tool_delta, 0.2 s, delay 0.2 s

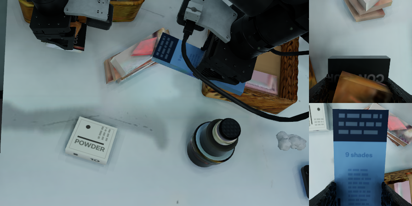R 207 525 314, -28 95 11, 34 0 94, 47. L -9 641 409, 33 94 -2, -6 -1 -100, 52. Camera 733, 21 89 40, 97 -23 0

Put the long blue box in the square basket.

R433590515504503488496 L537596524495500515496
